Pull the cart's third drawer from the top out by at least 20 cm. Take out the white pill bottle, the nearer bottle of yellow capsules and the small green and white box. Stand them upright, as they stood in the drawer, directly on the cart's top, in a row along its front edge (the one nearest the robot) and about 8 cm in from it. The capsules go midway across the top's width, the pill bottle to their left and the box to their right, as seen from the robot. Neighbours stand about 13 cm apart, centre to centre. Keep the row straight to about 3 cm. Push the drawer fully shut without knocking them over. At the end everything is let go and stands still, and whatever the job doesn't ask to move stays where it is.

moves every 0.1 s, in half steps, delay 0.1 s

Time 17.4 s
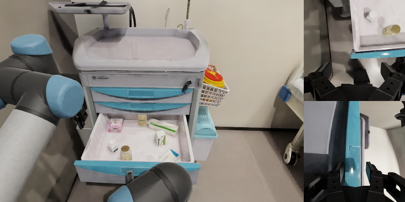C534 R480656359479446581498417444040 L431608370502599514599500488085

R499496461
R499496461
R498496463
R500496471
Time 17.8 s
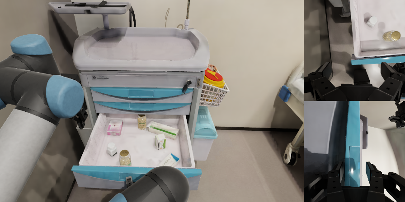C534 R480656353478446581498417444040 L431608370502599514599500488085

R499496476
R499496476
R499506473499492497500
R499514473500486493500
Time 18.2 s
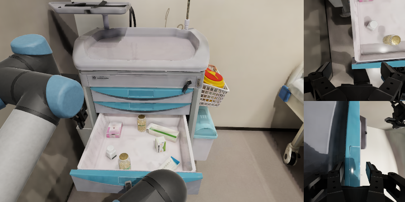C534 R480656349478446581498417444040 L431608370502599514599500488085

R498522474501482488500
R498522477502486489500
R497514476497484493500
R495506475495482497500
